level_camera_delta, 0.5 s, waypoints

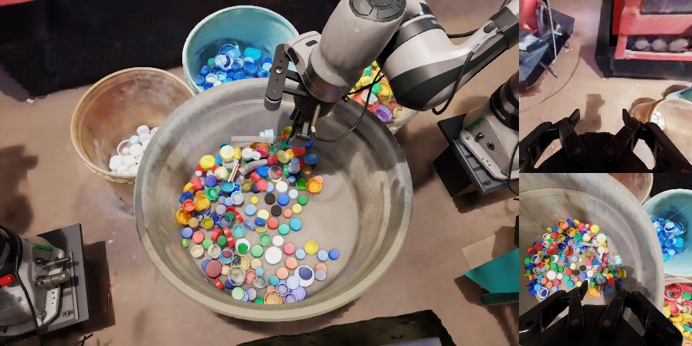R 69 657 399, -23 97 5, 19 -1 98, 60. L -726 505 467, -17 88 44, 95 3 31, 89. Camera 1101, 0 91 41, 100 0 0

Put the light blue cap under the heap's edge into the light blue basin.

R442618432500522503500 L500500500500500500501
